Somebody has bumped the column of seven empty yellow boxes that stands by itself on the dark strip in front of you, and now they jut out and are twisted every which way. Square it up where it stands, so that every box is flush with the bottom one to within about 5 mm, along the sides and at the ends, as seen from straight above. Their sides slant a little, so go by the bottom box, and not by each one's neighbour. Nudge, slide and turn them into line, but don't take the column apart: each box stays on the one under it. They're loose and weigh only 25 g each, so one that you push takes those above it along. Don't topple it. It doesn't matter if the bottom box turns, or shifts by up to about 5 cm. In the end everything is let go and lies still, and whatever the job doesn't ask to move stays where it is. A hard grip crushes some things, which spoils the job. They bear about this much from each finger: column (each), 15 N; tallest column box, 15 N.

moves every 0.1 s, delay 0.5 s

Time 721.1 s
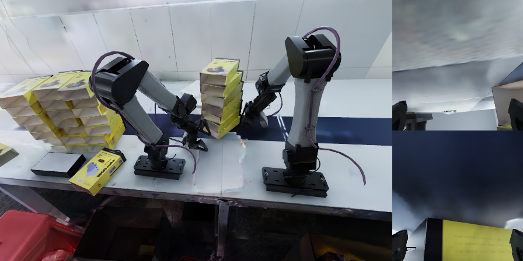C541 R545639420447584513473498404090 L502638386563577493521492597090

hold
hold
hold
R498500498 L502500501
R497500496 L504500503
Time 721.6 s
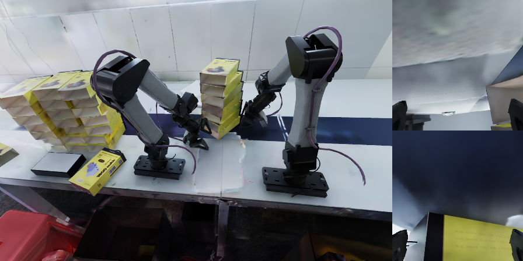C541 R544638420447584515472500404090 L503638388563578495521490597090

R496500496 L505500505
R497500497 L505499506
R497500498 L505499505
R497500498 L506498506
R497500498 L506498506
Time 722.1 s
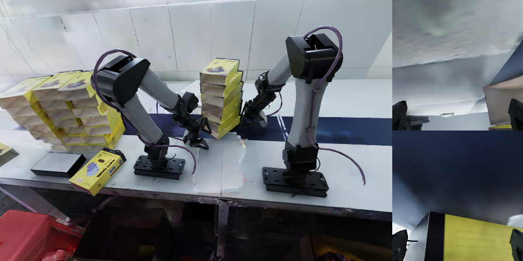C541 R544638420447584515472500404090 L503638388562578495520491598090

R497499498 L506498507
R498499498 L506498507
R497500497 L506498507
R507500506 L497497498502500498500
R516500515 L487496489503500498500
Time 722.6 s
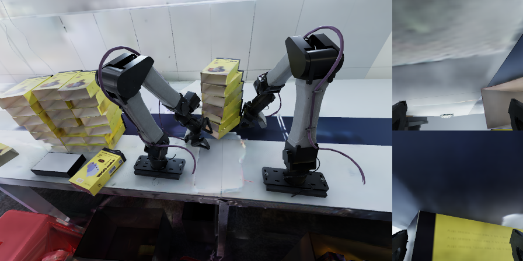C541 R542638419447584515472500404090 L504639389561579494520492598090

R520500511499501501500 L472497490503497500500
R521502502499502501500 L459500493502495504500
R513505492 L465504495500496505500
R507505484498500501500 L468507502498503507500
R504501483499500501500 L470508510497508509500
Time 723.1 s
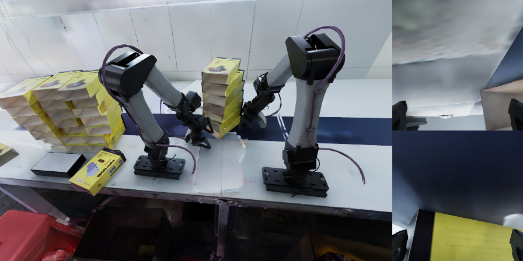C541 R543638419448584517471501404090 L505639390561579494520492598090

R505499483501501501500 L469505521497509510500
R502498482 L475500527499516507500
R499500481 L478500528498521506500
R498500484 L482502519496521505500
R496500486500500501500 L485502515495524503500
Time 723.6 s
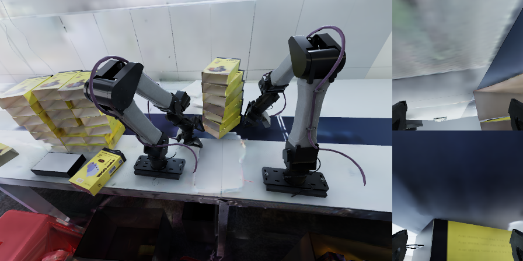C541 R548639418449585517468500405090 L492638393558582500514490599090

R492500486500498501500 L486501512494525502500
R492501489 L488501506494520501500
R491501488 L491500504494521500500
R492501489500498501500 L493499499492522499500
R493501491 L494499498492518499500
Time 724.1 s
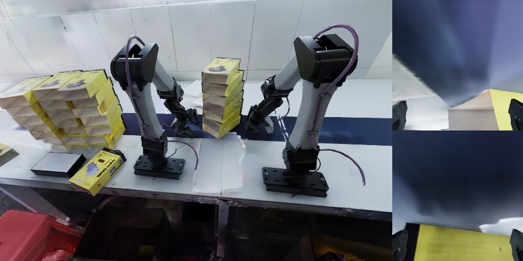C541 R548639410449584518467501405090 L486638409551586491531492595090

R492501496500498500500 L497499495492518498500
R491501499500498500500 L500497489492518498500
R491501499 L502498490492517498500
R494501501500498500500 L503498489493515499500
R497501502 L504498485492513499500
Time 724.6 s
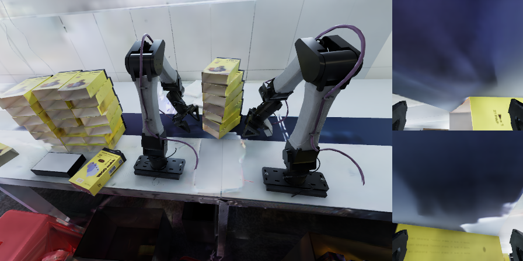C541 R545639404449584516471500404090 L485639419546586477553494584090

R497501504 L505498484492512499500
R497501505 L505498485493511500500
R496501506 L505498485493510500500
R497501506500499500500 L503497486494508500500
R498501506 L500498487494506500500
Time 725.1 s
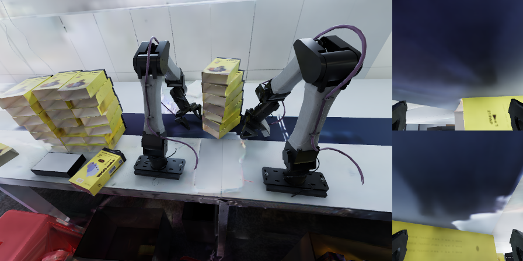C541 R542639404448584515473501404090 L487639421543584467567495574090

R499501506 L497498487494504500500
R499502506 L496499487494503501500
R499502506 L496499487494502501500
R499502504 L496499488494502501500
R500501502 L497499490495502500500
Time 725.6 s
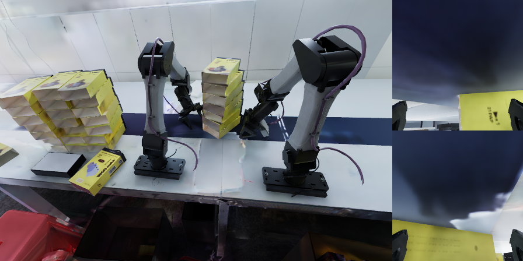C541 R541639404448584515474501403090 L490639420540583462573495568090

L498499493496501500500
L499499496
hold
hold
hold
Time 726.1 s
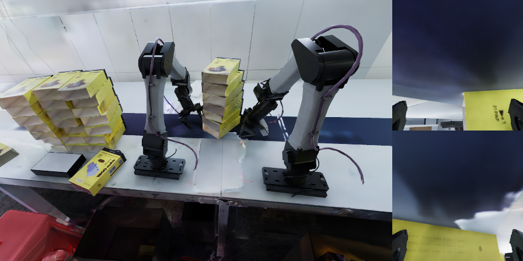C541 R541639405448584515474501403090 L490639418539582458575498566090

hold
R498500503 L504500499501498500500
R497500508499499500500 L507500496501497500500
R494500509 L509500494501497500500
R493500508 L510499492501497500500
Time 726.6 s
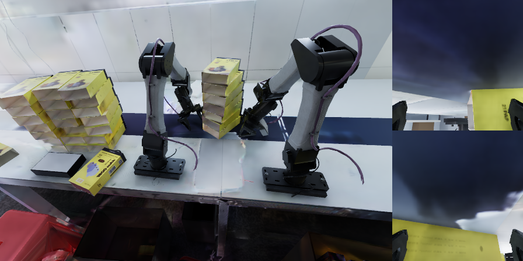C541 R540639406448584515474501403090 L489639417538581456575500566090

R493500507499499499500 L511497491503493500500
R495501508499499498500 L512496490505488500500
R496501511 L513495486506481501500
R497500513499501498500 L516495486507476501500
R497500514499500498500 L519496486507472501500
R497500514 L521497489506470500500
R495501513 L524497492505469499500
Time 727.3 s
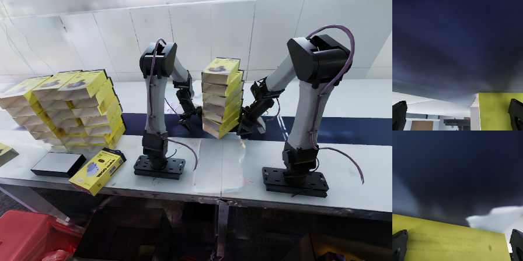C541 R538639410448585513476501403090 L491640411537582456573503568090

R494501511 L525496494505468498500
R494501509499496500500 L525496496504470497500
R496500508499493500500 L524495499504472496500
R499500504499493500500 L517495506503479496500
R502500498499495501500 L510495510504486496500
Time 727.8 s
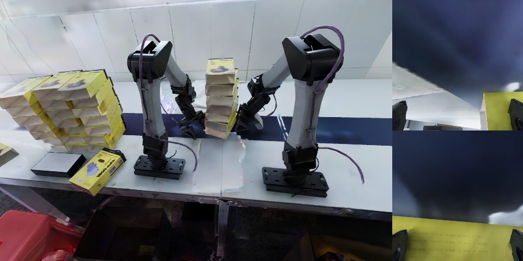C541 R537639416450585513477501403090 L494640401542586471552504585090

R515500493499497501500 L493496515504491496500
R527501490 L479496515504494497500
R522500491498499499500 L481496522504494499500
R512500491497500498500 L490495525504495501500
R500498491497499496500 L506494533504498502500
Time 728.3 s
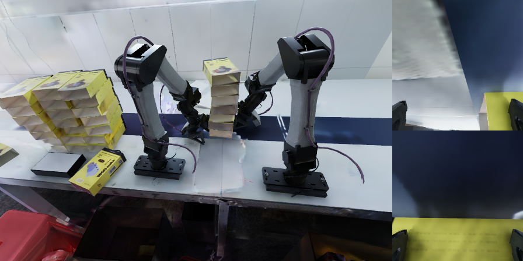C541 R536639421450586512481502402090 L500640396547586482530504595090

R496497493498498495500 L513495542505498504500
R496496496499499495500 L512497538504498504500
R497495499499500496500 L510498532503497504500
R498495500499501496500 L509499525502497504500
R499495500499501496500 L509500522501497504500
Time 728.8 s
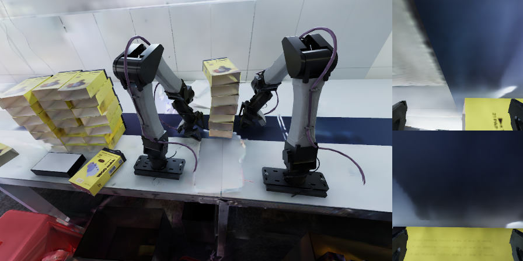C541 R542640420451587510482501402090 L495639404548587488521502598090

R499496499499502496500 L508499519502497503500
R500497498499502497500 L506499514501497502500
R500497498499502497500 L505499512501497502500
R500497499499502497500 L505499511501497502500
R500496499499502497500 L505499512502497502500
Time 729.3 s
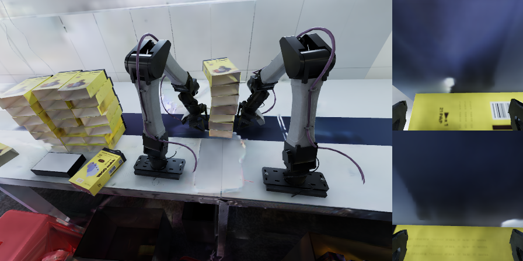C541 R540639419454589508486501401090 L500638417545589490520500598090

R500496499499502498500 L505499512502497502500
R500496499499503497500 L505499512502497502500
R500497499499502497500 L505499512502497502500
R499496500 L504499509502497502500
R500496500 L503500507502498501500
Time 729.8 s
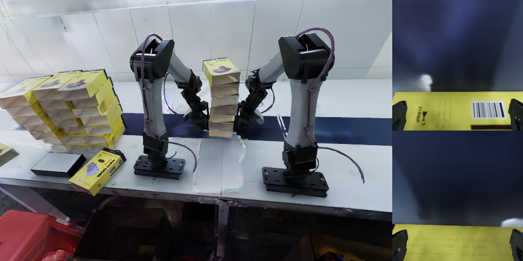C541 R540639419457590507486501401090 L502638421542590491519501598090

R501497500 L502500505
R501497499 L502500504
R501497499 L502500505
R500497500 L502499505
R500497500 L503499505
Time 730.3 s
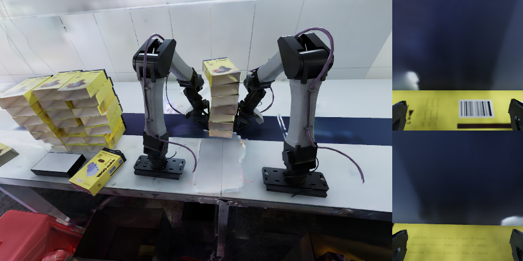C541 R539639419459591507486501401090 L503638424541591492517501598090

R500497501 L503499505
R499497501 L502499505
R499497501 L502499504
R500498500 L501499502
hold
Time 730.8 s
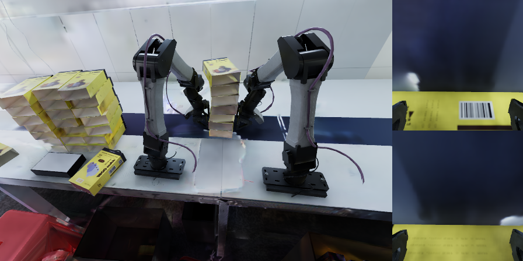C541 R539639419460591506485500401090 L503638424540591492517501599090

hold
hold
hold
R499501501 L502500498
R497501503 L504500497500499500500
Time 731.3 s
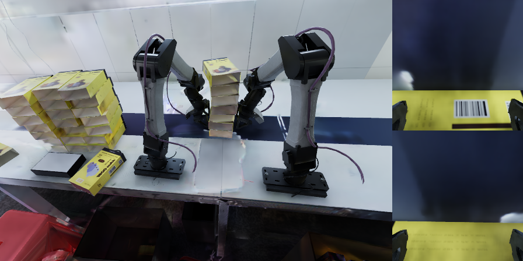C541 R539638419460591507485501401090 L503638425541591494516499599090

R492501503 L508500496
R488501504 L511500496
R485503503 L512500496
R485504503 L513500496
R491505502498501499500 L509500498500499501500
R492506501498500498500 L507499499500499502500
R493506500498499498500 L506498499500500502500
R493506499497500497500 L505498498500500503500
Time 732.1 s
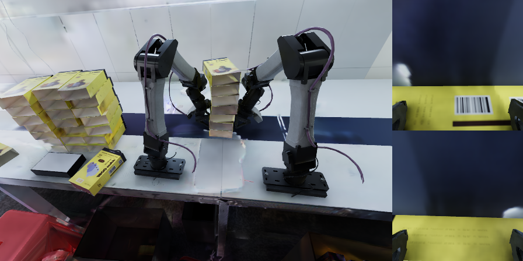C541 R537637420460591508485502401090 L506638424540591494516499599090

R501506498 L498499500
R508507497498500501500 L490499501
R515501497498502502500 L486491501499498498500
R521496498499504502500 L484483500499498498500
R518478497499503502500 L486467497
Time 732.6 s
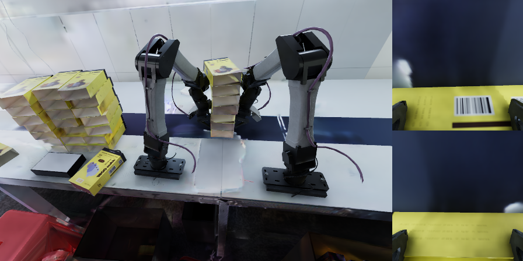C541 R537637420466594508484502401090 L507638424535594496515499599090

R512463496 L491452495
R503454497498498502500 L496445495
R499451499499497502500 L497446494
R495463496497496502500 L498459490497502499500
R492475492495495501500 L501469487496504499500
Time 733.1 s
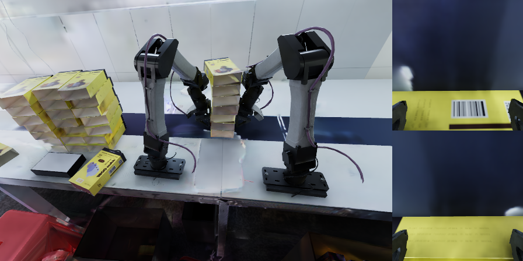C541 R540635420466594509481502402090 L504637425534594496512500599090

R490489491495495501500 L503481487496503499500
R487497491496496501500 L505488488497503499500
R486503492496497501500 L507492490497502499500
R486504495497498501500 L509492492498502499500
R487503497 L509493494
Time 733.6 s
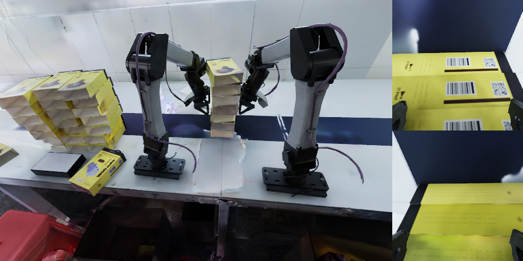C541 R542618423466593511481505402090 L504619427536593499512496599090

R488503499 L508496495
R491503500 L505498494
R494503501 L503499494
R501503501 L497499495
R508503500 L490499496
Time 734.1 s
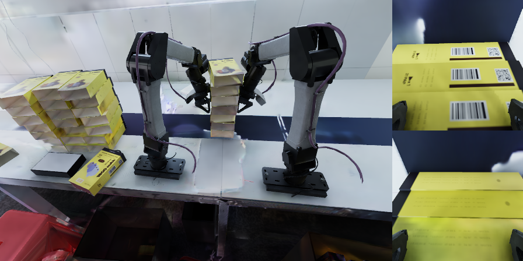C541 R537615420465594507485502401090 L507616425536593497515498599090

R512495500499501501500 L485489497
R514487500499502501500 L481480497
R513471501 L476464497498499499500
R509457502 L474451498500498498500
R505452502 L474445495
R504455498 L474446492499499498500
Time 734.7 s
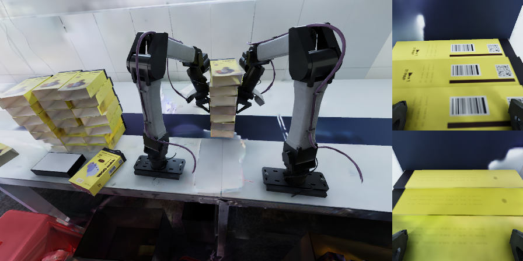C541 R537615420466594506485501401090 L506616425535594496514499599090

R500467494497498501500 L487459488497503499500
R496478493495497501500 L498471484496507499500
R496493493494497501500 L502484483495507499500
R498502496494498501500 L501494486495505499500
R498510497494498501500 L500500488495504499500
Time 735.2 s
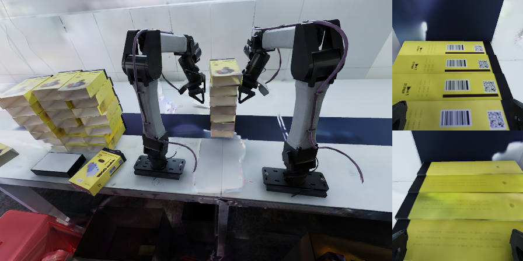C541 R540599423465593511483505402090 L498601429536593500510496599090

R498511499495498501500 L500501491496503499500
R498509501497498501500 L501501493497503499500
R498509502497498501500 L501501493497502499500
R498508502498498501500 L501500495
R499505501 L501500496
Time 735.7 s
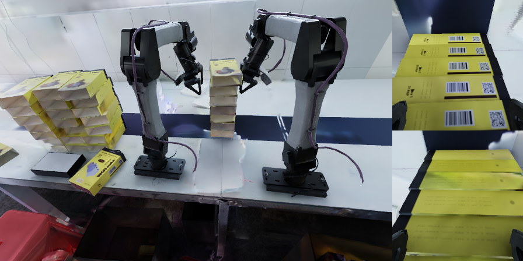C541 R540592421465593510483504402090 L496593427536593498512497599090

L500500498
hold
hold
hold
hold
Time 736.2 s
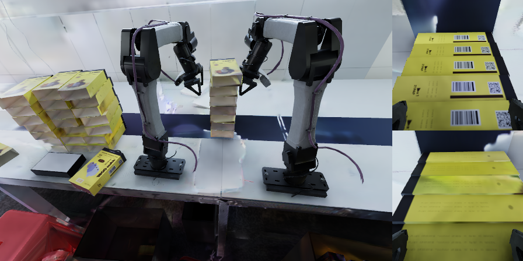C541 R539594421465593506485501401090 L497593425536593495514499599090

R500499501 L507500500
R499499501 L514500500
L520500500
L523499502
R497499502 L518499505502497500500
R496499503 L513498507502497500500
R492499506 L510498509502497500500
R489499508 L511499510502497500500
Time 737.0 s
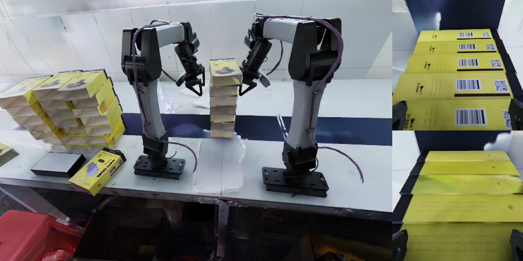C541 R539594421464593506485501401090 L500594424536593493517501598090

R488500507 L510499507502497500500
R489502504 L509499505502497500500
R492502502 L505499505503497500500
R493502501 L504499505503498500500
R500502500 L497499506503498500500
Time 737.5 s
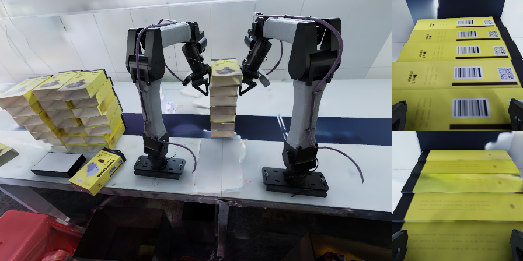C541 R538593422464593507486502401090 L506593424536593492518501598090

R507502499 L490499507503499500500
R513497497501497504500 L484495507503502495500
R517493495503493507500 L479492505503506490500
R525484490505493510500 L470485501503506486500
R528475485507493512500 L464478496504506483500
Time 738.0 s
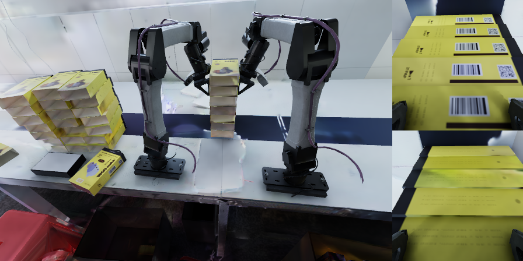C541 R537593423464593507485501401090 L507594424536593492516502599090

R519475485506494509500 L474478493505505486500
R519474483507495509500 L474477491506503486500
R521475483508496509500 L473478490507502485500
R523474482508497510500 L470478491507501485500
R527473483509498509500 L470478493509500486500
